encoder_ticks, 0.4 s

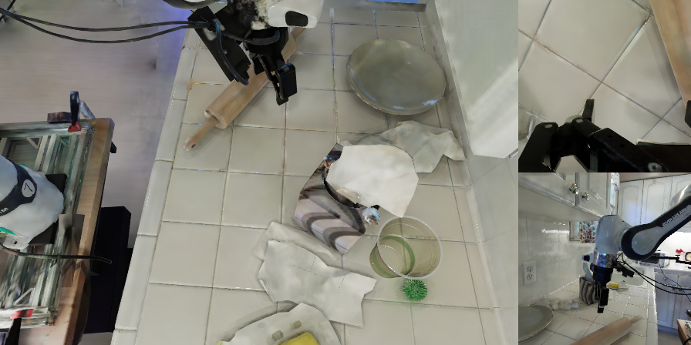R joints 16 2 -3 -123 -2 132 -11, 557 126 99, 11 -1 -99, -42 90 -5, 86. Camera 508 -305 595, 3 45 -89, 100 -6 0
2234,2075,2011,647,2029,3548,1920,86

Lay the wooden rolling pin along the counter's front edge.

2269,2101,2037,692,2047,3484,1787,86
